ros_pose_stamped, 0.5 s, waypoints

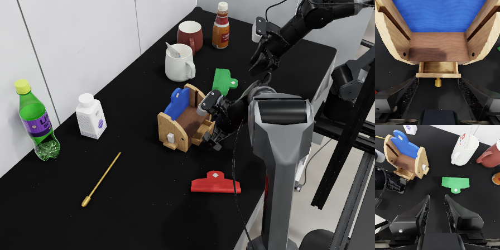R 244 -202 142, 54 22 -81, 38 -92 0, 32. L 275 -12 24, 51 -2 -86, -3 -100 0, 88. Camera -2 635 787, 33 -61 -72, -88 -48 0
right_pose: {position: {x: 0.2441, y: -0.2024, z: 0.1423}, orientation: {x: -0.933, y: -0.187, z: -0.303, w: 0.059}}
right_gripper: {position: 0.0320}
left_pose: {position: {x: 0.2749, y: -0.0117, z: 0.0237}, orientation: {x: 0.964, y: -0.016, z: 0.264, w: 0.005}}
left_gripper: {position: 0.0880}

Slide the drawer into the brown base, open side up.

right_pose: {position: {x: 0.2443, y: -0.2022, z: 0.1426}, orientation: {x: -0.932, y: -0.187, z: -0.303, w: 0.059}}
right_gripper: {position: 0.0321}
left_pose: {position: {x: 0.2920, y: -0.0125, z: 0.0236}, orientation: {x: 0.964, y: -0.018, z: 0.264, w: 0.006}}
left_gripper: {position: 0.0859}
